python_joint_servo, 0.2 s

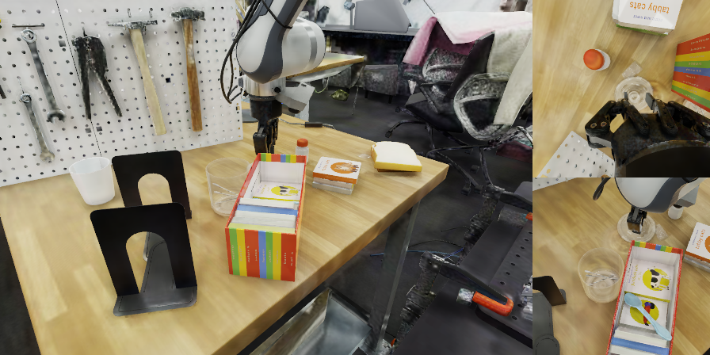R joints 7 46 -3 -100 4 147 -33, 649 43 34, -1 -1 -100, -53 85 0, 45. Camera 120 523 382, 65 -58 -49, -67 -74 -1
arm.servo_j([0.127, 0.811, -0.061, -1.753, 0.078, 2.560, -0.569])
arm.gripper.move(0.045)

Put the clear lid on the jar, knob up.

arm.servo_j([0.123, 0.831, -0.056, -1.735, 0.085, 2.577, -0.570])
arm.gripper.move(0.044)
